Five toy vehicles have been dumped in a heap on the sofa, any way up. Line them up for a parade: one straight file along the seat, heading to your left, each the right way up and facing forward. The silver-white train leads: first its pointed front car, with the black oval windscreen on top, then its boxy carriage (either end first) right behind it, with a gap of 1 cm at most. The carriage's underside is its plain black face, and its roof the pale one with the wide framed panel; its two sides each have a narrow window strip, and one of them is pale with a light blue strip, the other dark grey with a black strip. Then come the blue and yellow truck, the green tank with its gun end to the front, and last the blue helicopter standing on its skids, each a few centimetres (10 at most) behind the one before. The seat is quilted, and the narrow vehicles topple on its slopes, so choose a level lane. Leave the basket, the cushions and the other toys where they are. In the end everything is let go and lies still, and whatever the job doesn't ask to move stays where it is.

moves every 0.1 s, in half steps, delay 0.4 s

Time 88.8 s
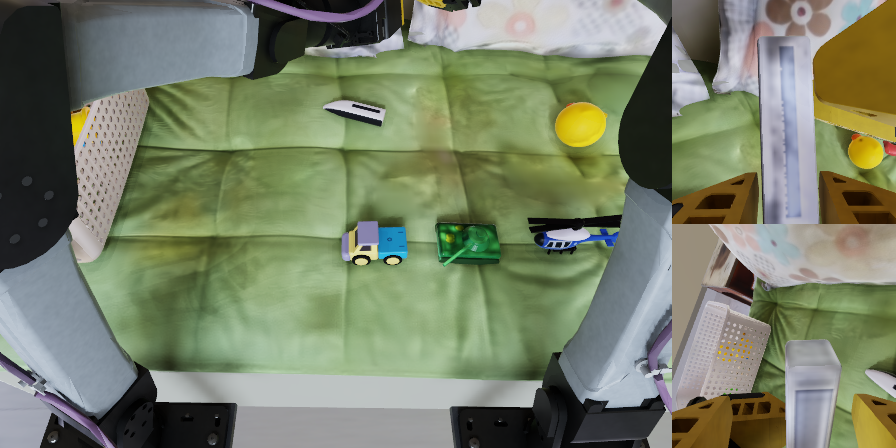C556 R520577398420541544558573537054 L519585391562536570577459452025

R505504514501508499500
R505502514501508499500
R506504513501508499495
R506504513501506499495
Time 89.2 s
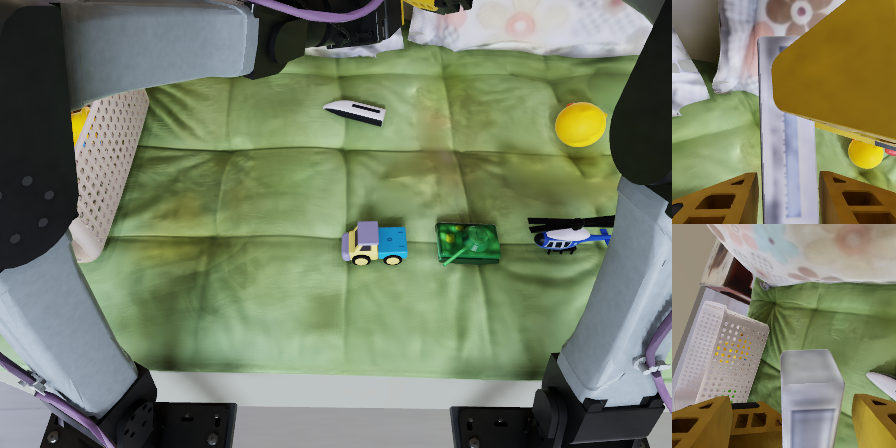C556 R518579399420542543558573536054 L519585391562536570577459452025

R505504509500506500491
R504506507499504499491
R504508504499502499491
R501508501499502499491
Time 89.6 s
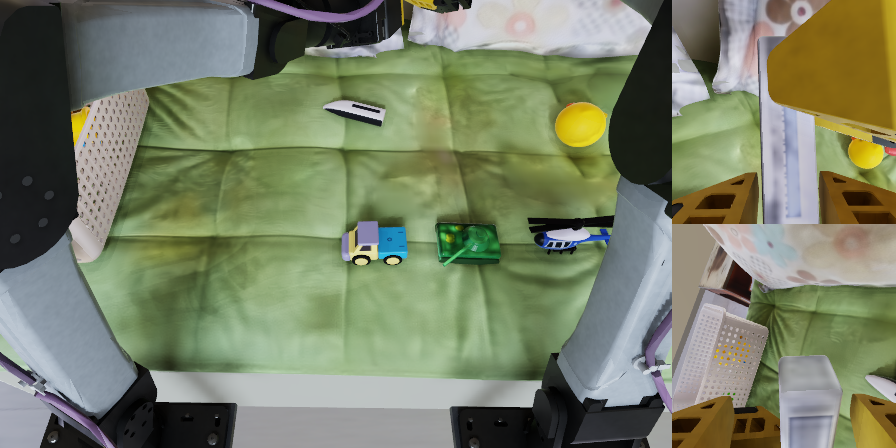C556 R518579400421542545559572536050 L519585391562536570577459452025

R500506500497500500491
R501504499499500501491
R500504497499500501491
R500504497499500501491
